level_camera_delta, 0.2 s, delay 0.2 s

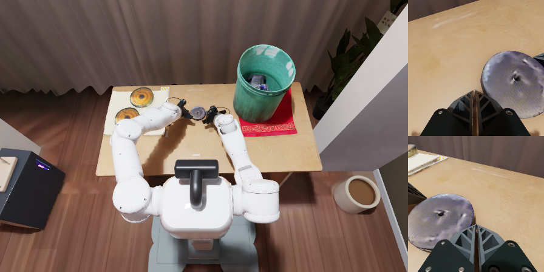R -1 1218 819, -41 56 72, 87 0 49, 0. L -122 1222 822, 32 77 55, 86 0 -50, 0. Camera 1238, -2 88 47, 100 2 0

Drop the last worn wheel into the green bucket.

R500501480500500500500 L520501480500500500500
